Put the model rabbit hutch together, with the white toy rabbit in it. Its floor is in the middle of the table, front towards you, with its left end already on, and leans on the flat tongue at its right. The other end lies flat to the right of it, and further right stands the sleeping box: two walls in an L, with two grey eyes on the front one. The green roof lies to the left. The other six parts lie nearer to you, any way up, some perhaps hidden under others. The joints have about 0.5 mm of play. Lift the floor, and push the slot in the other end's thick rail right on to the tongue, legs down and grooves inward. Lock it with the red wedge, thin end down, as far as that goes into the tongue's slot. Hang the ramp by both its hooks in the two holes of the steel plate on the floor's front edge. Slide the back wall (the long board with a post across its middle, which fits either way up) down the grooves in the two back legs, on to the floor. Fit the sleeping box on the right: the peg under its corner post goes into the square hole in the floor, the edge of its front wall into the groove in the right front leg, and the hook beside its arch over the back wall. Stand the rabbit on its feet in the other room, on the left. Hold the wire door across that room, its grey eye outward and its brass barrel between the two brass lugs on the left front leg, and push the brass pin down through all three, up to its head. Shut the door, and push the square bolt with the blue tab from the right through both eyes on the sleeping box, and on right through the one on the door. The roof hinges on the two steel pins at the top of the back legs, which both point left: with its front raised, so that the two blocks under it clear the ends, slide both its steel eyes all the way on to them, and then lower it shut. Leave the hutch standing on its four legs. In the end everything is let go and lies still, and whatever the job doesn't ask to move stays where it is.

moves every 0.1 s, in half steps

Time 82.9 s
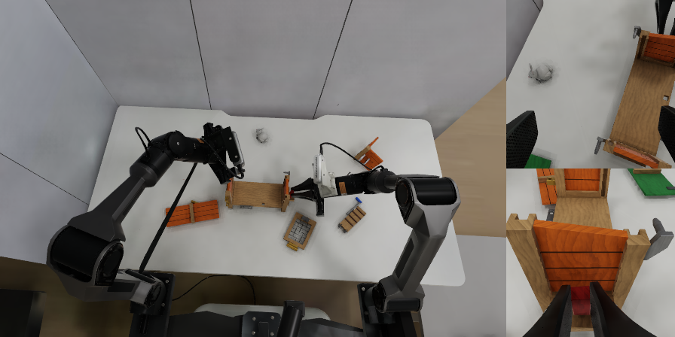C565 R530721334410543503502498600013 L488685349558576530530514406092

R500494502
R500494502
R500496502
R500496502
hold
R500494502500500504490
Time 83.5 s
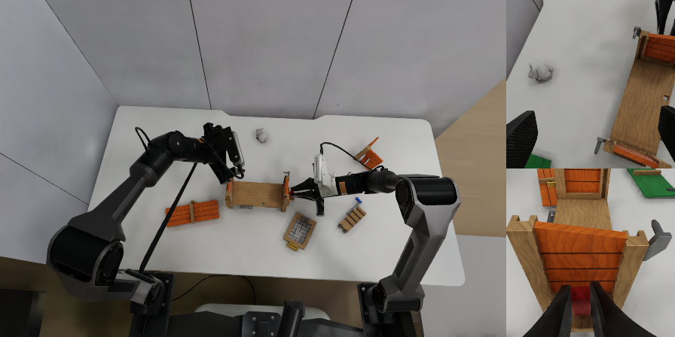C565 R530721334410543502502498600013 L488685349558576530530514406092

R502490500498498506490
R502484500498500506490
R502484500
R502492498504500504490
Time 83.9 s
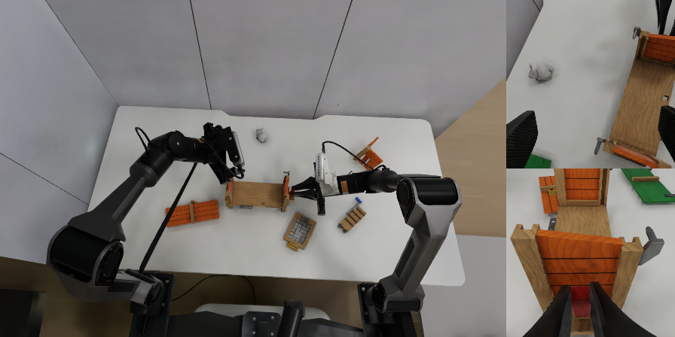C565 R530719334408540502502499600013 L488685349558576530530514406092

R500494496512498505490
R498494494520496503490
R498496492522498501490
R498496492522500499490
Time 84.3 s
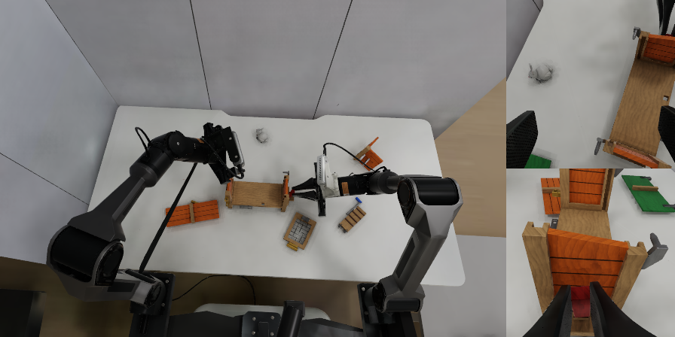C565 R530718333408538503500490600013 L488685349558576530530514406092

R498496494522502499490
R500498498522502497490
R502500500522504497490
R502500500516502497490
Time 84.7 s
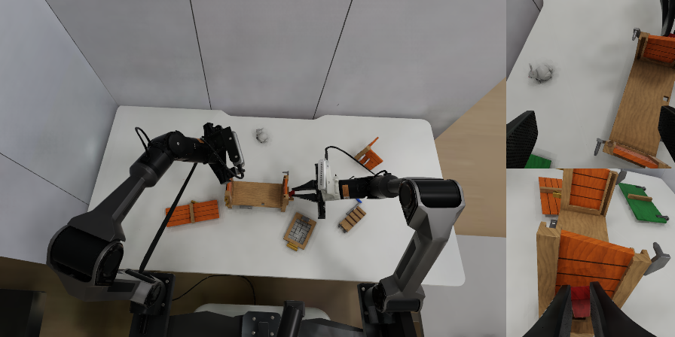C565 R530718332407537507500480598013 L488685349558576530530514406092

R502502502510502498490
R500502502504502498490
hold
hold
